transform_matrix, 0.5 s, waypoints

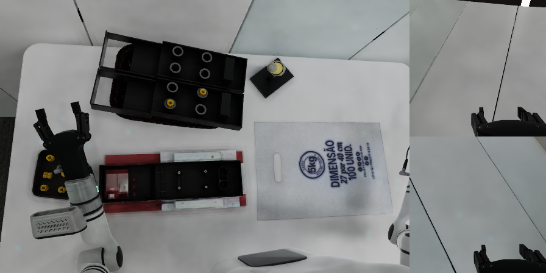R 355 -515 171, 92 -37 15, -26 -83 -49, 60. L 334 400 247, 90 22 39, 10 -95 30, 61. Camera 148 208 858, 22 -14 -97, -4 -99 14
right matrix: -0.306 -0.257 0.917 0.355 -0.407 -0.835 -0.370 -0.515 0.861 -0.487 0.150 0.171; gripper: 0.060
left matrix: -0.433 0.102 0.895 0.334 0.227 -0.949 0.218 0.400 0.872 0.298 0.388 0.247; gripper: 0.061

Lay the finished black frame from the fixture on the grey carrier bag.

right matrix: -0.062 -0.012 0.998 0.340 -0.414 -0.909 -0.037 -0.455 0.908 -0.416 0.052 0.166; gripper: 0.051
left matrix: -0.141 0.299 0.944 0.303 0.165 -0.933 0.320 0.428 0.976 0.201 0.083 0.200; gripper: 0.055
